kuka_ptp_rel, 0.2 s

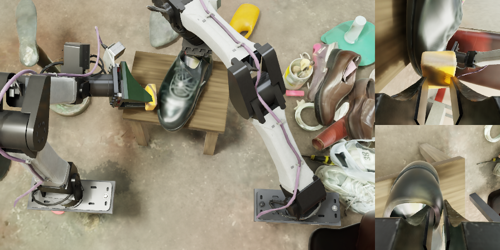R joints 38 143 130 -81 24 51, 377 -41 339, 20 -36 -91, -25 -92 31, 13. L joints -3 98 32 8 67 -31, 243 106 357, 17 -93 -34, 0 -34 94, 30. Camera -115 -15 1292, 30 2 -95, 5 -100 0

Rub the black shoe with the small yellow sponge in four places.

R: PTP_REL {A1 0.02, A2 0.03, A3 0.05, A4 -0.03, A5 0.00, A6 0.02}
R: GRIP(0.0)
L: PTP_REL {A1 -0.03, A2 -0.12, A3 -0.02, A4 0.30, A5 0.21, A6 -0.31}
L: GRIP(17.9)
